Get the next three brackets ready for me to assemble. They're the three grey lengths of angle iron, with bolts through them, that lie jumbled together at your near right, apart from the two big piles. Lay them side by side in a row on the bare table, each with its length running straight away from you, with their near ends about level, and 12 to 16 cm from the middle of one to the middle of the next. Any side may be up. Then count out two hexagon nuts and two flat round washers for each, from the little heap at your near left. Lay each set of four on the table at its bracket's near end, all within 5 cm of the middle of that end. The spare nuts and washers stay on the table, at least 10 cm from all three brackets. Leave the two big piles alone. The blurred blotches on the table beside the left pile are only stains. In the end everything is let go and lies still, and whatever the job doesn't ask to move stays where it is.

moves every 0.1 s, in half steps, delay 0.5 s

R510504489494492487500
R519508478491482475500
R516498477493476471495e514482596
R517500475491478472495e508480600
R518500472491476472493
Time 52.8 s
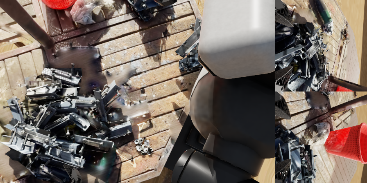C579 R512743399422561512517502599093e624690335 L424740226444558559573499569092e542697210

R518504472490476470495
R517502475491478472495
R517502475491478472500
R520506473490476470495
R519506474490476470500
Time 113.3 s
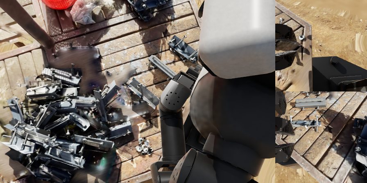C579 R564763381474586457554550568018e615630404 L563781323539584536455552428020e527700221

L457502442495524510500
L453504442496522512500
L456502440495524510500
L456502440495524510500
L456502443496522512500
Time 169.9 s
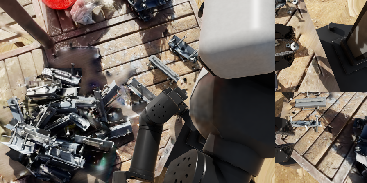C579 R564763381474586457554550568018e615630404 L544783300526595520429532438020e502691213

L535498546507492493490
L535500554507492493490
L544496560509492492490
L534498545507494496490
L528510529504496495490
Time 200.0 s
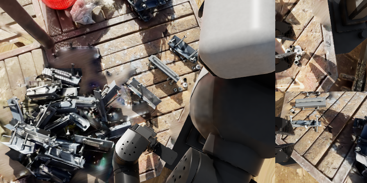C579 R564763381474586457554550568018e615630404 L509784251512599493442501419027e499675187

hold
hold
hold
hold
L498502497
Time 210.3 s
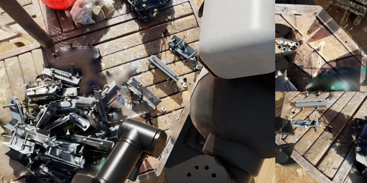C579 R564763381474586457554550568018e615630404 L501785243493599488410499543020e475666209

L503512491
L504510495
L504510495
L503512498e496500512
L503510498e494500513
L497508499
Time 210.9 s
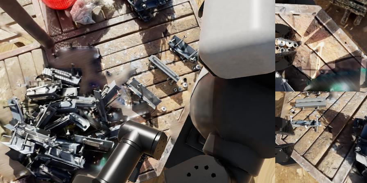C579 R564763381474586457554550568018e615630404 L501786242493599488410499543020e475666208

L497510499
L499508498500500500480
L502502499499500498480
L500500500500500500487
L500500500500500500488
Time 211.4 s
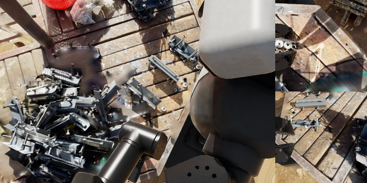C579 R564763381474586457554550568018e615630404 L502789242494599488410500543020e475666210

L500500500500500500488
hold
L501476502500498500490
L503454505500496500490
L507460529501480502490
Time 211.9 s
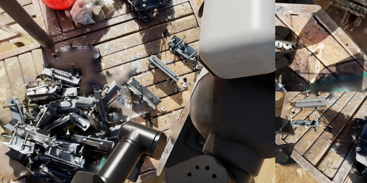C579 R564763381474586457554550568018e615630404 L502790242495599487410501543013e474667210

L513478546502466503490
L519494555502460503490
L521500551501460502490
L519502552501460502490e511524517
L520500549501460502490e511520517
L518500546501460502490
L521502546500460500490
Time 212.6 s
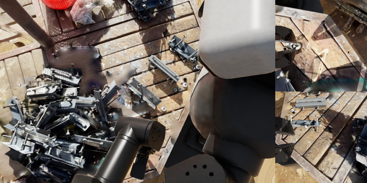C579 R564763381474586457554550568018e615630404 L505783246496599486404500527014e476668209

L521502546500460500490
L522500548501460502490
L524500544499460503490
L525500546498460501490
L525500546500460500490
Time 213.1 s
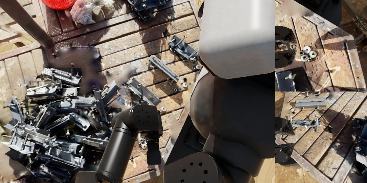C579 R564763381474586457554550568018e615630404 L510782257500599486400499495014e480674212

L522500545500460500490
L526500543500462500490
L525500546500462500490
L527500545500460500490
L525500546500460500490e543530503
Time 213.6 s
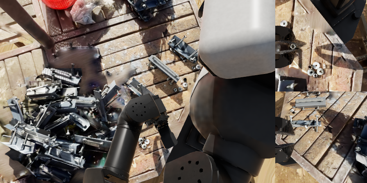C579 R564763381474586457554550568018e615630404 L516782269504599486409498459014e484680214

L528500544500462500490e544532505
L526500540500464500490
L517498527500476500490
L513508516500486500490
L507518510500490500490
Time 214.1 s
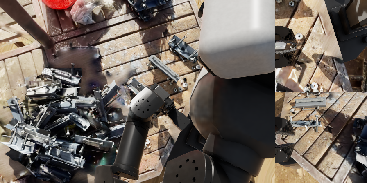C579 R564763381474586457554550568018e615630404 L521782282508599488432497427014e491686216

L510520508500492500490
L506516506498494501490
L506512506500494500490
L505512504
L505512504500496500490
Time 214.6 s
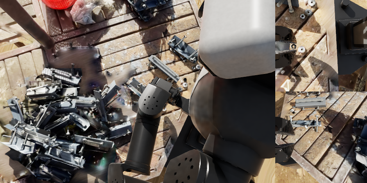C579 R564763381474586457554550568018e615630404 L525783289510599491449497414014e498691217

L505512504500494500490
L505510504
L503506501499498498514
L501502502500498500507
L500500500500500500505
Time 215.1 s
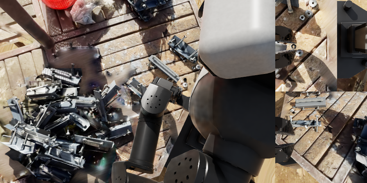C579 R564763381474586457554550568018e615630404 L527787291510599491454497411014e501692219

hold
hold
hold
hold
hold
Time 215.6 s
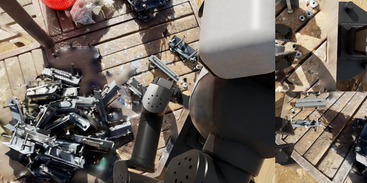C579 R564763381474586457554550568018e615630404 L527789291510599491457497410020e502693219

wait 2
L487468484500496500506
L475438469500492500506
L465458449501488502505
L467492438501486502500
L469508427498486501500
L481504455500492500500
L481504455500486500500
L476506444502478499500
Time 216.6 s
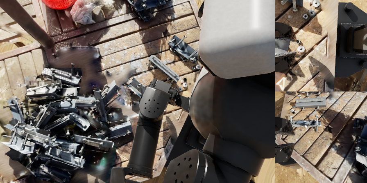C579 R564763381474586457554550568018e615630404 L524782288511599492460497409025e500690213

L470508431499476498500
L470506436500470500500
L470506436500464500500e518466440
L474506434499462498500
L474506441500462500500
